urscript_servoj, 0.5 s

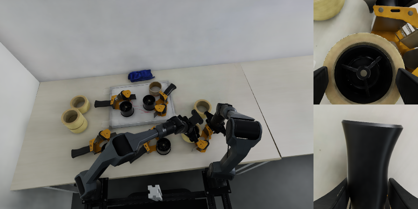R joints -13 101 -44 0 38 47, 254 -355 31, -2 1 -100, -88 -48 1, 46. L joints -64 134 -105 -5 37 0, 236 -224 86, 21 -44 -87, -91 -42 -1, 82. Camera -114 -22 1001, 50 -3 -87, -9 -100 -2
servoj([-0.2207, 1.7651, -0.7617, 0.0003, 0.6709, 0.8199]) # right
rq_move(138) # right
servoj([-1.1255, 2.3368, -1.8400, -0.0855, 0.6465, -0.0017]) # left
rq_move(46) # left

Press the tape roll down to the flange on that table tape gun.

rq_move(255) # right
servoj([-1.1235, 2.3408, -1.8700, -0.0893, 0.7070, 0.0061]) # left
rq_move(44) # left
